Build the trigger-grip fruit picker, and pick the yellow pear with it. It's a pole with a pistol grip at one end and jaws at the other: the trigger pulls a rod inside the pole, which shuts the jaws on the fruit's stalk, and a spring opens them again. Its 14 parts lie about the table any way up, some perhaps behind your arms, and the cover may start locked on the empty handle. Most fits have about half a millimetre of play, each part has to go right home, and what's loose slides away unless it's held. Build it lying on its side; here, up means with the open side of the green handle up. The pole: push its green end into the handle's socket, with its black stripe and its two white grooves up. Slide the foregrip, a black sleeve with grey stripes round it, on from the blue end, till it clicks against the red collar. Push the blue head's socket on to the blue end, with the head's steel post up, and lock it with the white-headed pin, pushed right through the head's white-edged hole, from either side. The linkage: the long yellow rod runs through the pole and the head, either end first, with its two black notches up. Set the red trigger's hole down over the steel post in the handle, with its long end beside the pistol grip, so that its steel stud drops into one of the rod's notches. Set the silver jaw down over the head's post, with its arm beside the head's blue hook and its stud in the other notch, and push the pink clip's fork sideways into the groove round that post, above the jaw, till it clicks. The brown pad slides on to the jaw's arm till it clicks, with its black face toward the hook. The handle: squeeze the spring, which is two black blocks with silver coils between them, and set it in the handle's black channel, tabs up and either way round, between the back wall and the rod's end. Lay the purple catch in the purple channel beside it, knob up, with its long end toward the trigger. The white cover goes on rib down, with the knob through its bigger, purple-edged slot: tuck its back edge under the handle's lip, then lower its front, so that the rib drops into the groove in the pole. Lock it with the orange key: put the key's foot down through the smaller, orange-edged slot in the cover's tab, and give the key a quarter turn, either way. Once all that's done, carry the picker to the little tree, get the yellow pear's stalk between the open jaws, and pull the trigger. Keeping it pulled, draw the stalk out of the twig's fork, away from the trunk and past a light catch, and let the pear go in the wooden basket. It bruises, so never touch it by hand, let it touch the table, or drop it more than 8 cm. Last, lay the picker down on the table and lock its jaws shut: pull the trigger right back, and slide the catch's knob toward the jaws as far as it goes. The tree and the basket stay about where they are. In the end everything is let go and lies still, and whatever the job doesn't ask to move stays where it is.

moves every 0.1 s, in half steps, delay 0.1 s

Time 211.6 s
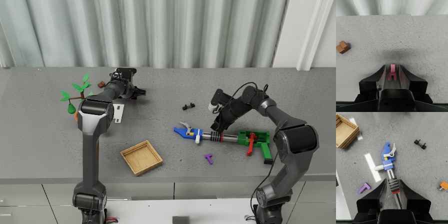C545 R544749482455586524545499589027 L461766544508577563599499489030

L504506505
L503504503
L503506503
L503506503
L503504503
hold
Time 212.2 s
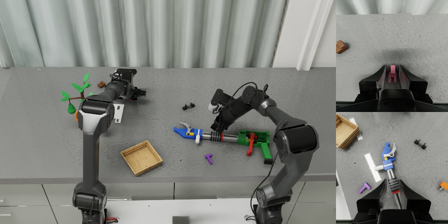C545 R544749482455586524545499589027 L461768545508577563599499489030

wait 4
L498496501
L495496504501502502500
L495496504
L496498501
L496500501
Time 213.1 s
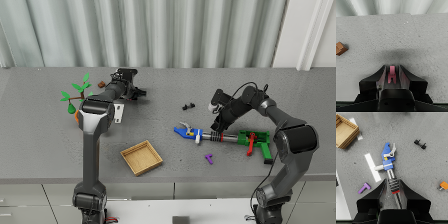C545 R544749482455586524545499589027 L461768545508577563599500488030

L494500500
L494500500
hold
L497500500500498497469
L497500500502498499469
